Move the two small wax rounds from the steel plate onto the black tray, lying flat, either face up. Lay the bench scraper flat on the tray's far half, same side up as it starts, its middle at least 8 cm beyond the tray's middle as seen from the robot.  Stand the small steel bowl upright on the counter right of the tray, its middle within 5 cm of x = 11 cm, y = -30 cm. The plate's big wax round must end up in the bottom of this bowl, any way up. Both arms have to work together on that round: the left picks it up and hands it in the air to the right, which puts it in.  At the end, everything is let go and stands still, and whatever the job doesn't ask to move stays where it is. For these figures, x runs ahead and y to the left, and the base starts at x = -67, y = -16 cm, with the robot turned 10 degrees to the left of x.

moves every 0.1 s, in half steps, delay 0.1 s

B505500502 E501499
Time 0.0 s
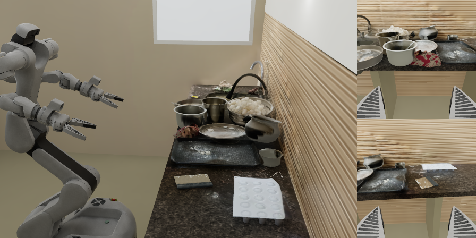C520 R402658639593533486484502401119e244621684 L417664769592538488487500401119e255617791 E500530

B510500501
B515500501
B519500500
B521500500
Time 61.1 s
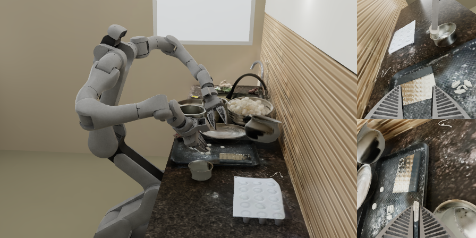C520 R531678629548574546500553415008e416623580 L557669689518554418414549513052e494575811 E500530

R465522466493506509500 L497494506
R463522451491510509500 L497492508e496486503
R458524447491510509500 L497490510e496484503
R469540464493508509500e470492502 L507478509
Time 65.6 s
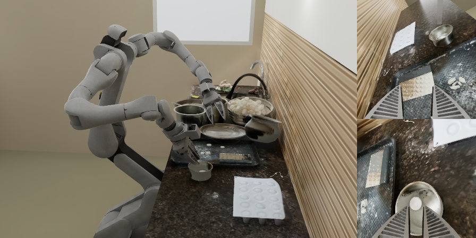C520 R521681613547582534487544411023e408623581 L555665695518554418414549513052e491569813 E500530

R479480497e483472490
R489500508
R499500508
R501496508
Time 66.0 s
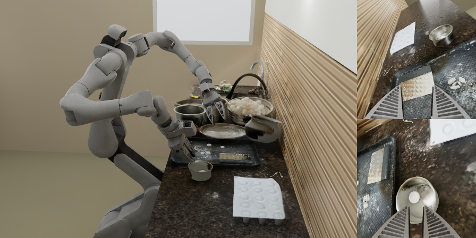C520 R518678612546582534487544411023e405619580 L555665695518554418414549513052e491569813 E500530

R501496508
R501496506
R503498504
hold
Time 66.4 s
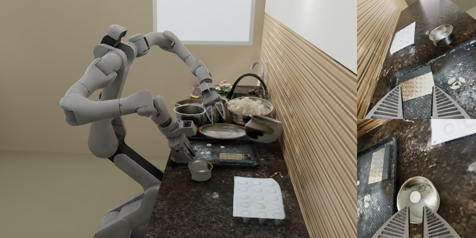C520 R518678612546582535487545411023e405619580 L555665695518554418414549513052e491569813 E500530

hold
hold
hold
hold
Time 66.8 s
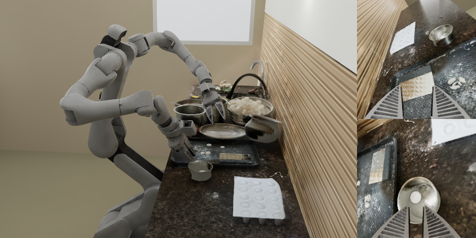C520 R518678612546582535487545411023e405619580 L555665695518554418414549513052e491569813 E500530

hold
hold
hold
hold
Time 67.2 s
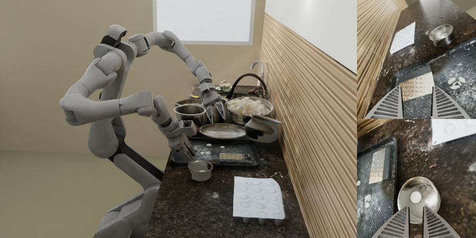C520 R518678612546582535487545412023e405619580 L555665695518554418414549513052e491569813 E500530

hold
hold
hold
hold
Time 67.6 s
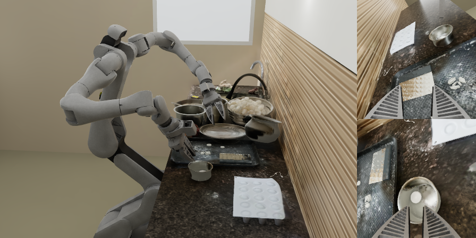C520 R518678612546582535487545412023e405619580 L555665695518554418414549513052e491569813 E500530

done
